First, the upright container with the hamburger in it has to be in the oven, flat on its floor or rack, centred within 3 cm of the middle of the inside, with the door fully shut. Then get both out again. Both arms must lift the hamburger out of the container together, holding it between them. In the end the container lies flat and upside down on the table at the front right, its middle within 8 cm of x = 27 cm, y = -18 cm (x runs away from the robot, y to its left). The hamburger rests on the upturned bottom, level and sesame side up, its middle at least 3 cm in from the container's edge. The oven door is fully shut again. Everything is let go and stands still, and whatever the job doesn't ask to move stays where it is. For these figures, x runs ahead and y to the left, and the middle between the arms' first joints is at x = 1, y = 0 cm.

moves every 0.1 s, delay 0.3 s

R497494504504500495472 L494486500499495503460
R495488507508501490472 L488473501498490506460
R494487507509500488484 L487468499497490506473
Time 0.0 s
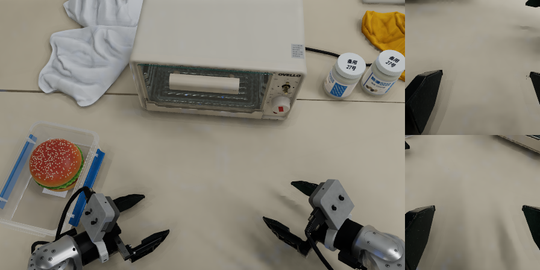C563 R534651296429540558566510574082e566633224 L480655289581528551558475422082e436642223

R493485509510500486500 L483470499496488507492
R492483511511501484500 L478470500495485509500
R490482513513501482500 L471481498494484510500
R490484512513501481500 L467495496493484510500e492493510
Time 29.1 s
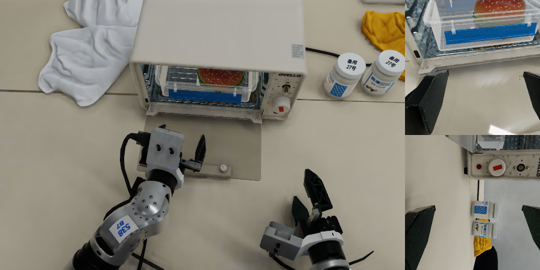C563 R544648302486523596502403524081e574621226 L490646324529527592595502469070e450642252

R472504502 L470485490504513497500
R470507500 L470482490504515497500
R465509500 L469482489503518497500
R471506500498499499500 L472486493503512498500
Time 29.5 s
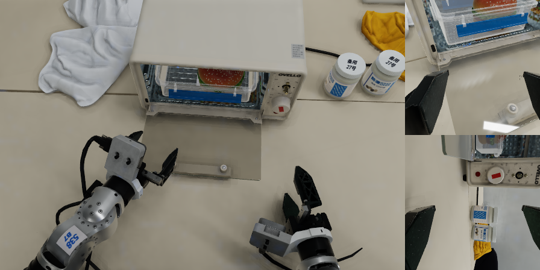C563 R538648304486523596503403523081e572625228 L480645319547526584587501451070e436638245

R478507503498499498500 L475485495501513499500
R480506508 L474485495498515502500
R482504507 L475488498498510503500
R491503510 L478487498498510502500
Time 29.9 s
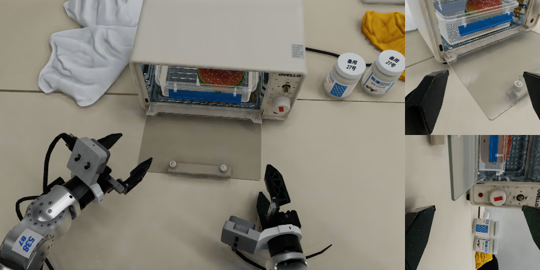C563 R528649305486524596502403525081e566632234 L471642315564524573576500435070e428632240

R495502514 L480487498498511502500
R494501516 L477487499499510503500
R496501511 L484491500499506501500
R496500509 L485493500499505502500
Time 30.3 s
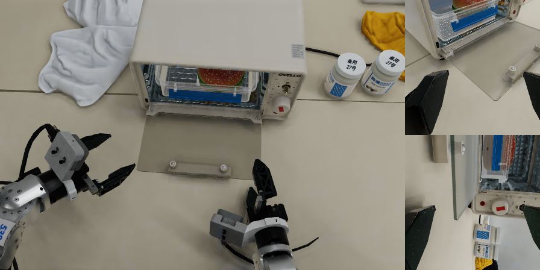C563 R523650309486525596501403525081e562634239 L464639313575530558562499421070e424626241

R496499508 L486491500500505502500
R495498509 L484491501500504502500
R496499509 L485491500500504502500
R495499509 L485491501500504502500
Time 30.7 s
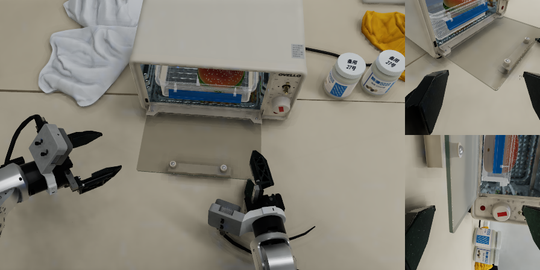C563 R523651313486525596500403526081e561634242 L461638312581533549553498415070e423623244

R495498509 L486491501500504502500
R496498507 L487492501
R497498505 L489493501
R497498503 L492492502
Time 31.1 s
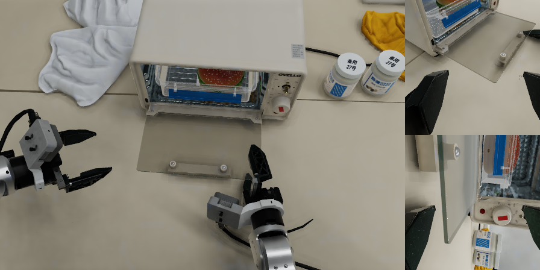C563 R523651315486526596500403526081e560634243 L459637311583535543547497412070e423621246

R496497502 L493492503
R496497501 L493492503
R496496501 L493493503
R496497501 L493492503
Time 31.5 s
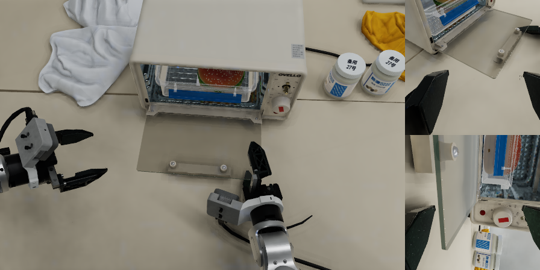C563 R523652316486526596500404526081e560634244 L457637311584537540545497411070e423620246

R496497501 L493492503
R496496501 L493492503
R496496501 L493492503
R496497501 L493493503
R496496501 L495493503
R496496501 L497495502
R496497501 L498496501
R496496501 L498495501
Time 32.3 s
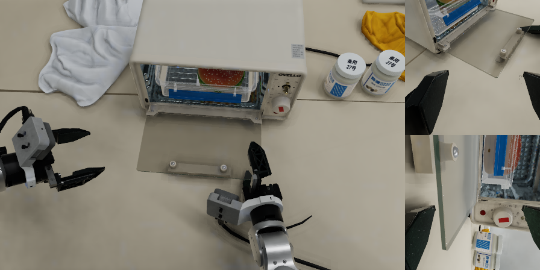C563 R523652316486526596500404526081e560634244 L456637311583537542546498411070e423619246

R496496501 L498495501
R496496501 L499496501
R496497501 L499496501
R496496501 L499496501
R497497501 L499496501
R497497501 L499496501
R497498501 L499496501
R497498501 L499497501
R497498501
R497498501
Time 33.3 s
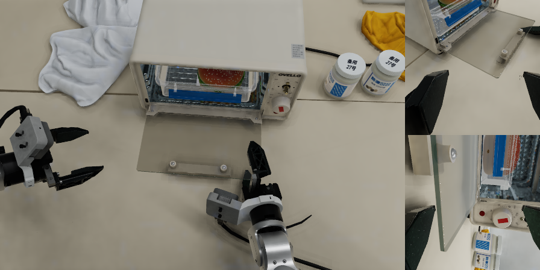C563 R523651316486526596501403526081e560634244 L456636311583536542546498411070e423619246

R497498501
R498498501
hold
hold
hold
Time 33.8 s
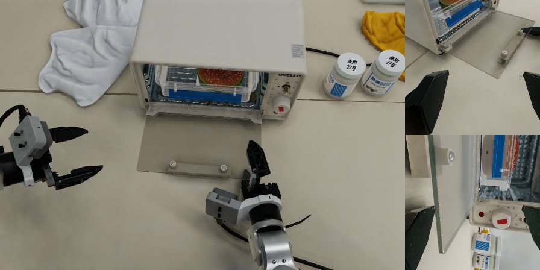C563 R522651317486525596501403526081e560634245 L456636312583536543546498411070e423619246

hold
R499480504
R499461507
R501450513
R502446519
R503452527
R504455533
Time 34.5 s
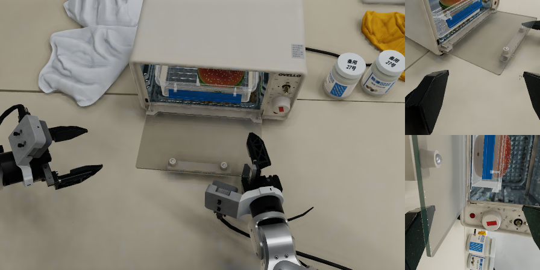C563 R522644318485527595500404528082e561631248 L455636312583536543546498411070e423619246

R505465537
R506474538
R506482533
R506488532
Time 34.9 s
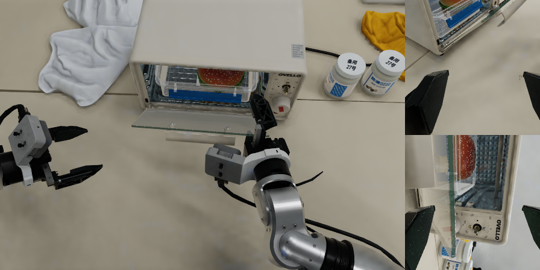C563 R522628328485526595500404526082e560623257 L455636312583536543546498411070e423619246

R505491534
R502496510
R499501484
R498500479
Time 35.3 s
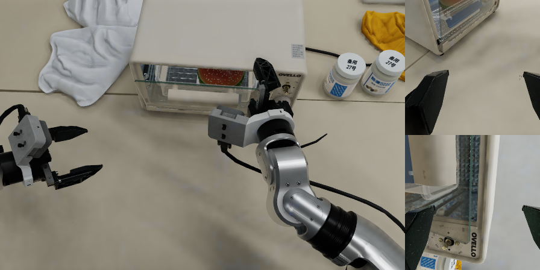C563 R523622340485526595500403526082e558619262 L455636312583536543546498411070e423619246

R492499483
R489502485502500500500
R488503485502499500500
R487503490503499500500
